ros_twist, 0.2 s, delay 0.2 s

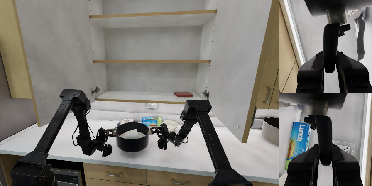R 607 -99 146, 73 68 -8, -3 15 99, 10. L 512 242 149, 98 -19 -6, -3 16 -99, 13. Camera -282 -85 644, 96 12 -24, 12 -99 0

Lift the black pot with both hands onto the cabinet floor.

right_twist: {linear: {x: -0.089, y: -0.068, z: 0.176}, angular: {x: 0.00, y: 0.01, z: -0.25}}
right_gripper: {position: 0.000}
left_twist: {linear: {x: -0.009, y: -0.056, z: 0.174}, angular: {x: 0.00, y: -0.02, z: -0.27}}
left_gripper: {position: 0.000}
